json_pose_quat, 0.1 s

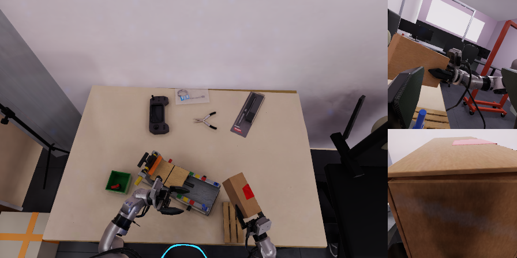R 275 -195 159, 88 46 14, 47 -87 -11, 56. L 259 26 234, -9 -95 29, -92 19 35, 77. Camera 67 -24 1099, 48 3 -88, 5 -100 -1
{"right": {"position": [0.275, -0.195, 0.159], "rotation": [0.221, -0.643, -0.120, -0.723], "gripper": 0.056}, "left": {"position": [0.259, 0.026, 0.234], "rotation": [0.684, 0.478, -0.357, 0.419], "gripper": 0.077}}

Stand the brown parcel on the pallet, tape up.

{"right": {"position": [0.273, -0.199, 0.142], "rotation": [0.138, -0.644, -0.091, -0.747], "gripper": 0.049}, "left": {"rotation": [0.685, 0.477, -0.357, 0.419]}}
